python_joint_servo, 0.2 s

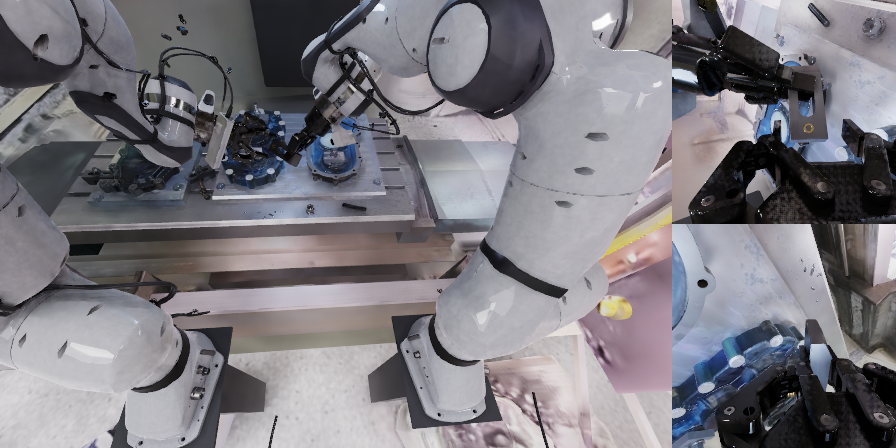R joints 18 23 6 -112 54 130 -73, 538 58 144, -13 66 -74, -78 39 49, 21. L joints -19 12 17 -131 -85 123 35, 554 116 166, 23 -81 -54, -29 47 -84, 65. Camera -112 -10 683, 58 -8 -81, -8 -100 5
right.servo_j([0.305, 0.398, 0.101, -1.957, 0.951, 2.267, -1.269])
right.gripper.move(0.021)
left.servo_j([-0.327, 0.206, 0.299, -2.294, -1.482, 2.144, 0.606])
left.gripper.move(0.065)

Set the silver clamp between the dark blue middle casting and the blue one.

right.gripper.move(0.000)
left.servo_j([-0.335, 0.220, 0.288, -2.285, -1.509, 2.163, 0.611])
left.gripper.move(0.066)
